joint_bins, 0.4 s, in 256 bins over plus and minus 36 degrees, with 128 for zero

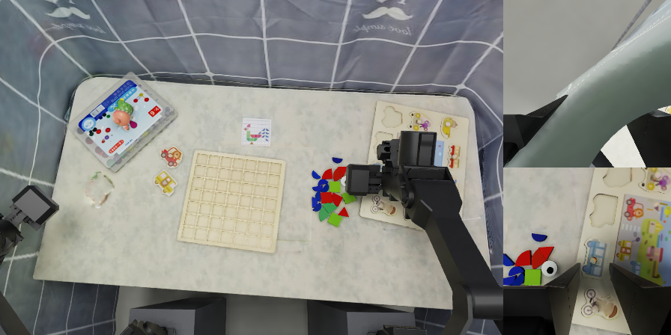R joints -2 91 53 -28 0 -1, 352 -245 50, 41 -2 -91, -3 -100 0, 34. L joints 48 82 73 -62 0 0, 209 465 167, 23 26 -94, 75 -67 0, 60. Camera 123 18 851, 30 3 -95, 1 -100 -3

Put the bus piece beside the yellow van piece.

128 134 128 134 128 128 103 128 128 128 128 128 128 178
